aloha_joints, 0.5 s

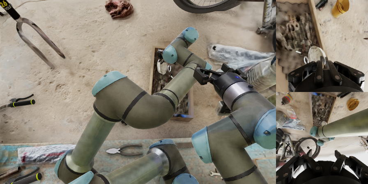R joints 22 -138 120 -101 -39 -50, 402 -252 618, 83 2 -56, 1 100 6, 88. L joints 47 -43 65 -107 -72 -19, 694 -176 195, 15 30 -94, 39 86 34, 13. Camera 102 27 1140, 38 -4 -92, -6 -100 3
[0.821, -0.755, 1.140, -1.863, -1.253, -0.326, 0.15, 0.390, -2.412, 2.099, -1.762, -0.682, -0.875, 1.00]

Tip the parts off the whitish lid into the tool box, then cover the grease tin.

[0.770, -0.751, 1.083, -1.729, -1.111, -0.402, 0.00, 0.390, -2.412, 2.099, -1.762, -0.682, -0.875, 1.00]
